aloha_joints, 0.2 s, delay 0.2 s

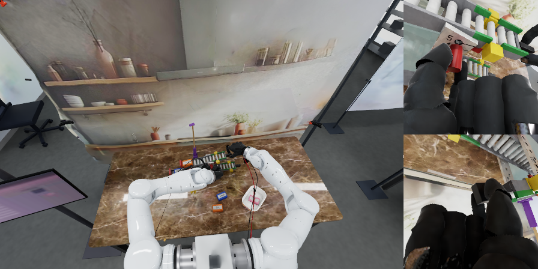R joints -36 -42 30 -74 -17 -15 14, 600 -181 233, -6 73 -68, -100 -8 0, 15, tips 14 -131 204, 19 -155 187, -24 -127 100, -12 -129 91, 9 -120 82. L joints 12 -71 13 -88 113 -32 -6, 532 -58 188, 84 24 -48, 4 -92 -39, 18, tips -19 128 202, -11 148 190, -28 125 101, -16 122 93, 2 118 86. Camera -85 28 1237, 66 -3 -75, -7 -100 -2
[0.213, -1.239, 0.218, -1.537, 1.979, -0.552, -0.101, 0.18, -0.019, 0.128, 0.202, -0.011, 0.148, 0.190, -0.028, 0.125, 0.101, -0.016, 0.122, 0.093, 0.002, 0.118, 0.086, -0.630, -0.730, 0.523, -1.295, -0.304, -0.266, 0.242, 0.16, 0.014, -0.131, 0.204, 0.019, -0.155, 0.187, -0.024, -0.127, 0.100, -0.012, -0.129, 0.091, 0.009, -0.120, 0.082]

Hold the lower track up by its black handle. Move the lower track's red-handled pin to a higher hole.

[0.213, -1.239, 0.218, -1.537, 1.979, -0.552, -0.101, 0.38, -0.029, 0.121, 0.204, -0.016, 0.160, 0.196, -0.028, 0.125, 0.101, -0.016, 0.122, 0.093, 0.002, 0.118, 0.086, -0.630, -0.729, 0.524, -1.300, -0.304, -0.262, 0.244, 0.38, 0.005, -0.120, 0.209, 0.013, -0.165, 0.193, -0.024, -0.127, 0.100, -0.012, -0.129, 0.091, 0.009, -0.120, 0.082]
